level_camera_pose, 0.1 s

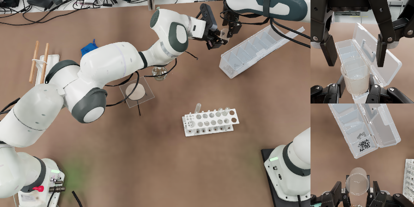R 285 812 736, 1 100 -1, 17 -1 -99, 62. L 279 864 735, 85 50 15, 17 0 -99, 43. Camera 1117, -2 90 44, 100 2 0
R571703434501600499517499401062 L570716434585550515517500401043

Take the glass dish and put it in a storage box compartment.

R572705434500600499517499401062 L570716434586550515517500401003
